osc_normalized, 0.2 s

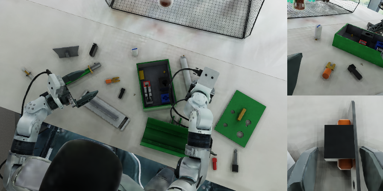R 422 -174 16, 70 -10 -71, -13 -99 2, 45. L 280 172 101, 78 -62 -8, -60 -78 20, 82. Camera 83 -81 889, 26 10 -96, 33 -95 -1

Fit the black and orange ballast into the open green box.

[0.000, 0.000, 0.000, 0.005, -0.011, 0.012, 0.60, 0.000, 0.000, 0.000, 0.000, 0.000, 0.000, -1.00]
